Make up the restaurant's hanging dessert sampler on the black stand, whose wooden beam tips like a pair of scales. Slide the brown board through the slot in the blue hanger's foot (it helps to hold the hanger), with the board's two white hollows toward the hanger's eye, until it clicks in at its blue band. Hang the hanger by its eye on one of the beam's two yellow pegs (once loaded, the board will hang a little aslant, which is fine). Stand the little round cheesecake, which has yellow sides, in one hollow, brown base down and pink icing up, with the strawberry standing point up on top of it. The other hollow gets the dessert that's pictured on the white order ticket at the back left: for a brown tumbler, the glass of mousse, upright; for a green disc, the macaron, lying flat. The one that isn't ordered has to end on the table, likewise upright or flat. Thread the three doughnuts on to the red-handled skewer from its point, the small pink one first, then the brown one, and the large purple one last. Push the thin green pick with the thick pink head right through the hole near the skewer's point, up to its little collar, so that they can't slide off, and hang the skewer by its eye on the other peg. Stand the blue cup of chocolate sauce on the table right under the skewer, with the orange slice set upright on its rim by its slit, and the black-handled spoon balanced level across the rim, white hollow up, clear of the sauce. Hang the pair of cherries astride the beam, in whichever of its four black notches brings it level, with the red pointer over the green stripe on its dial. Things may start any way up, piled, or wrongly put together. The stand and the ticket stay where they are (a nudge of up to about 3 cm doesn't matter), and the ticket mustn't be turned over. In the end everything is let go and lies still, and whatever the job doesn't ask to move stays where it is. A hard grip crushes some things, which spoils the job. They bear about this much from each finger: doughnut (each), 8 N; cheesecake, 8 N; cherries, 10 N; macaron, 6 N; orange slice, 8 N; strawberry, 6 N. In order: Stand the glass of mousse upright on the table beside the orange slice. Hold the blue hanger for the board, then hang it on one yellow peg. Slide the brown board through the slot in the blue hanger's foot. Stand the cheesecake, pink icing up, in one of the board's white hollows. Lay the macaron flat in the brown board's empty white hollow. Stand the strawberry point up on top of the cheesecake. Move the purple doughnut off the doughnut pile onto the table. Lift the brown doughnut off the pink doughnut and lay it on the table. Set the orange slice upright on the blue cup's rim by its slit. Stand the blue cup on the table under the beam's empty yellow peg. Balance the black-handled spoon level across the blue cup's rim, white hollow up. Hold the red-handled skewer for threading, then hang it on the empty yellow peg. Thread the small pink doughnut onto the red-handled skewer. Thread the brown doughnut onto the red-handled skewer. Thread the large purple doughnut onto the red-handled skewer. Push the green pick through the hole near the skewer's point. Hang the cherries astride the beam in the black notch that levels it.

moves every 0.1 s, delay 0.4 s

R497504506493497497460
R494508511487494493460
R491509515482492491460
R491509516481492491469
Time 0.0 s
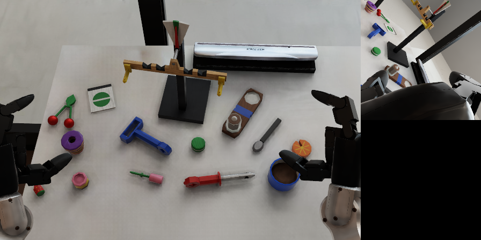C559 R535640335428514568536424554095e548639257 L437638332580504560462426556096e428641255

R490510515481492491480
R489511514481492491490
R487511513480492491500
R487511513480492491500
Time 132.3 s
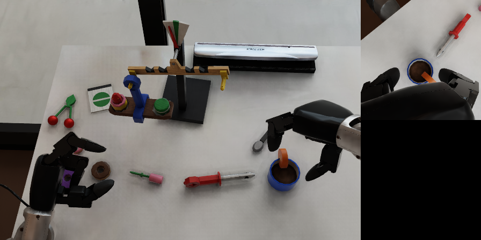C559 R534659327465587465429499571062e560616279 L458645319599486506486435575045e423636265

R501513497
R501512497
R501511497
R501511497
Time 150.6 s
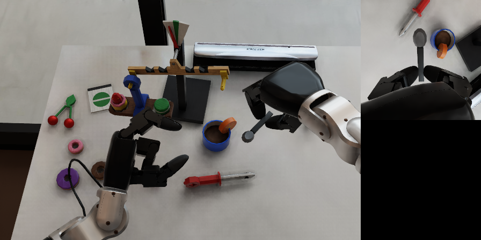C559 R525650343479598503430483569007e559609285 L489639326598483511482454587035e430639270

R487488497495503524497 L504497498501501501495
R487488497495503524497 L504497498501501500495
R487488497495503524497 L502499499501501500495
R487488498495503524497
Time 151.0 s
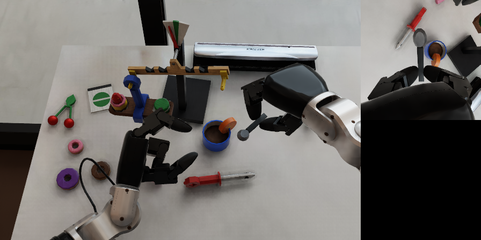C559 R521647340462593498436475573007e560610283 L491643328598486513482455588030e434640272

R487488498495503525497
R488488497495503525498
R489488497495503524498
R488489497496503524498
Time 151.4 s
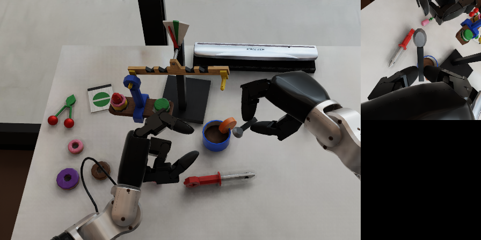C559 R517646338439579493447466578007e560613282 L492643328598486512483455588026e434640272

R488490497496503524498
R487494496495503524498
R486497496495503524498
R487501497496503520498
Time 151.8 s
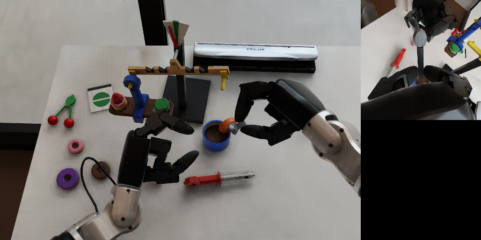C559 R513644337420559490460460583007e559617280 L492643328598486511483455588025e434640272

R490503498498502514498
R493504499500502509498
R495503499500502507498
R495503498500501506498
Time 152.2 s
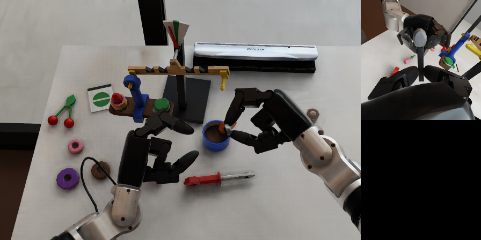C559 R508645335407535489474458587007e556623279 L492643328598486511483455588025e434640272

R495503498500500506498
R495503498500500506498
R495503497500500506498
R496501498500500505498
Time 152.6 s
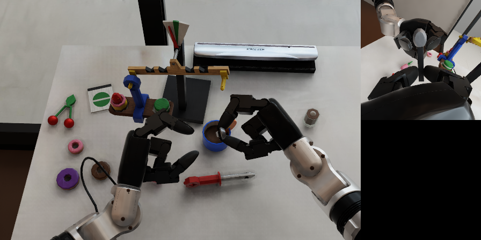C559 R505647334404525491481458589007e553628279 L492643328598486511483455588025e434640272

R497499499500500504498
R499497499
R499496499
R499496499
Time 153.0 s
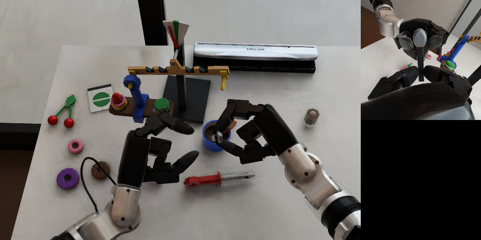C559 R503650333402520491483458589007e550630279 L492643328598486511483455588025e434640272

R499496499
R499497499
R499498499
hold
hold
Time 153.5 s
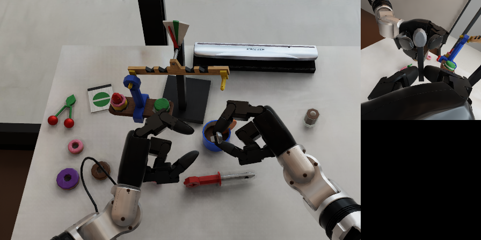C559 R503650333402518491484458590007e550630279 L492643328598486511483455588025e434640272

hold
hold
L508498501
L515497501500500501500
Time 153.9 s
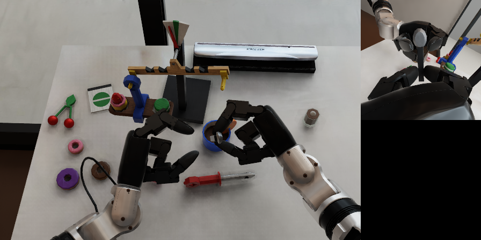C559 R503649333402517491485458589007e550630278 L492643328598486511483455588025e434640272

L517498502
L514500501
L511499501500500502500
L509500501
L509500501
L509499500
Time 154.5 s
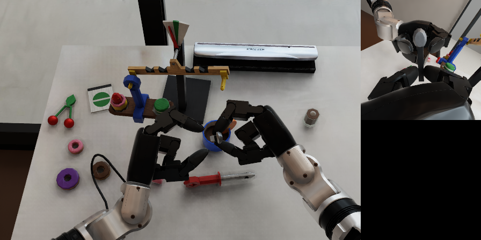C559 R503649333402517491485458589007e550630278 L496642328598486511484454587025e436641274

L509500501
L507500501
L505500500
L502501500
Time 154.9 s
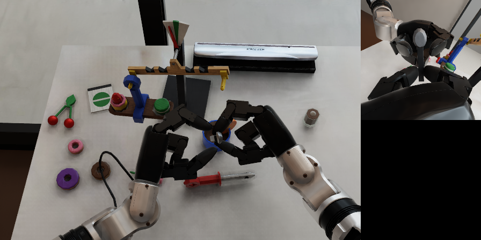C559 R503649333402517491485458589007e550630278 L500641329599487510485454588025e438641275

hold
hold
hold
hold
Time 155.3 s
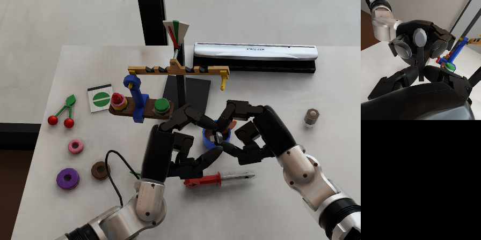C559 R503649333402517491485458589007e550630278 L501641329599488511485454588025e440641276

hold
hold
hold
L500500500499500500477
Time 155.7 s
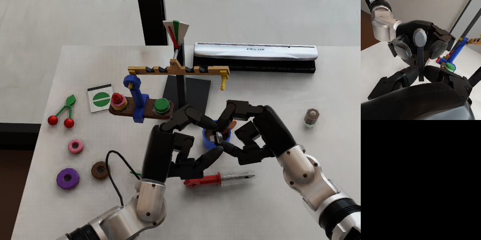C559 R503649333402517491485458589007e550630278 L502642329599488511485454588025e440641276

L500500500499500500477
L500499500499500499486
hold
hold
hold
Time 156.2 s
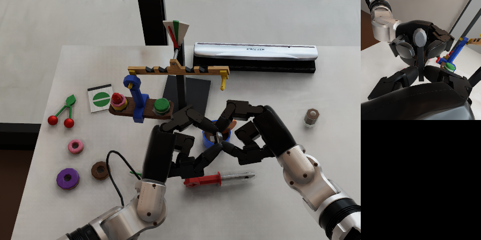C559 R503649333402517491485458589007e550630278 L502642329599489511485454588008e440641276

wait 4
R500500500500500499521
R500501500500500499521
R500501500500500500514
R500501500500500499510
R500501500500500500508
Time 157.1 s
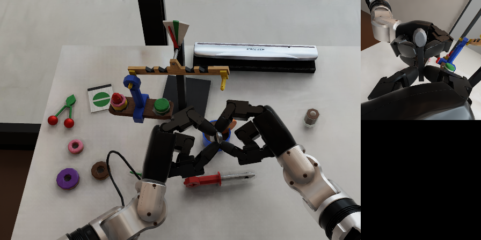C559 R503649333402517491485457589007e550630278 L502641329599488511485455588007e440641276

R500500500500500500506
R501500500500501500505
R500500500500500500505
R500500500500500500505
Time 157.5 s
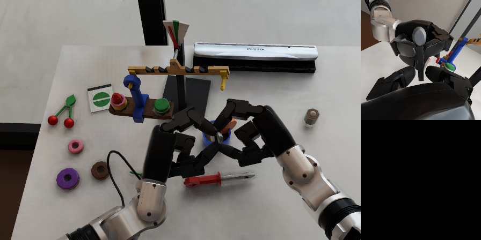C559 R503649333402517491485458589017e550631278 L502641329599488511485455588007e440641276

hold
hold
R510497501 L501504493503504506496
R519495502 L502507485505509511496
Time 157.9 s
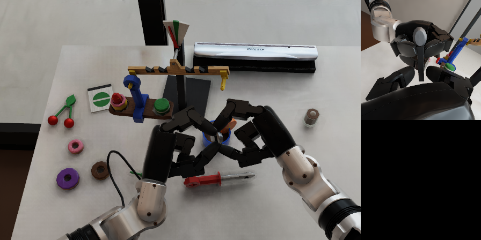C559 R503649333402517491485458589018e550630278 L502641329599488511485455588007e440641276

R525492501501500498500 L504508482507514515496
R525492499501500496500 L505508483507515516496
R524492495500498489500 L505508488506513518496
R522490493500497483500 L504508491506511519496
R521491492499496479500 L502507497505509520496
